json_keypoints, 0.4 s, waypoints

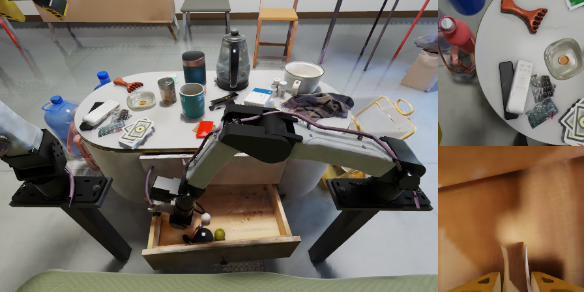R 43 136 217, 2 27 -96, 100 -8 0, 19. L 279 421 773, 49 -2 -87, -1 -100 1, 94. Camera -276 -8 900, 71 1 -71, 1 -100 0
{"right": {"points": [39.8, 102.9, 332.3, 23.2, 137.2, 216.9, 62.0, 134.1, 216.9]}, "left": {"points": [219.8, 423.2, 877.0, 278.2, 363.9, 773.3, 279.7, 478.2, 771.8]}}

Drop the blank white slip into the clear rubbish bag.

{"right": {"points": [38.9, 101.3, 338.2, 22.8, 132.7, 221.9, 60.5, 129.7, 222.0]}, "left": {"points": [219.9, 423.2, 877.0, 278.2, 363.8, 773.3, 279.7, 478.2, 771.8]}}
